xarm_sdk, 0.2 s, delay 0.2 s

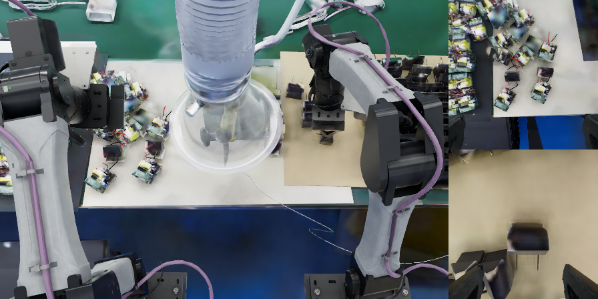R 368 -190 74, -3 -20 -98, -99 13 1, 62. L 268 274 293, 45 0 -89, -1 -100 0, 90. Camera -86 44 909, 41 0 -91, 1 -100 0
right.set_servo_cartesian([368.4, -189.8, 74.0, 179.6, -11.7, -97.5])
right.set_gripper_position(592)
left.set_servo_cartesian([267.8, 274.0, 293.3, -179.7, -26.5, -0.5])
left.set_gripper_position(850)

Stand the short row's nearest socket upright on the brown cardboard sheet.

right.set_servo_cartesian([365.8, -191.6, 72.8, 179.1, -12.1, -97.4])
right.set_gripper_position(584)
left.set_servo_cartesian([267.8, 274.0, 293.3, -179.8, -26.5, -0.5])
